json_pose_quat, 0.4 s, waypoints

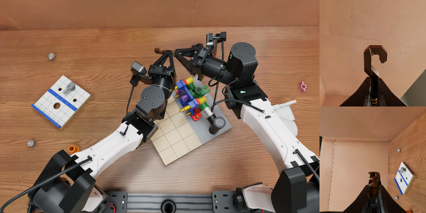R 407 -23 318, 51 85 -13, 6 -18 -98, 14. L 408 6 313, 97 -22 9, -5 17 98, 10. Camera 25 33 888, 36 0 -93, 0 -100 0
{"right": {"position": [0.407, -0.023, 0.318], "rotation": [0.623, -0.736, 0.148, -0.219], "gripper": 0.014}, "left": {"position": [0.408, 0.006, 0.313], "rotation": [0.610, 0.495, 0.460, 0.413], "gripper": 0.010}}

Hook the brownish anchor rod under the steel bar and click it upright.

{"right": {"position": [0.406, -0.023, 0.319], "rotation": [0.626, -0.735, 0.143, -0.218], "gripper": 0.000}, "left": {"position": [0.402, 0.008, 0.312], "gripper": 0.022}}
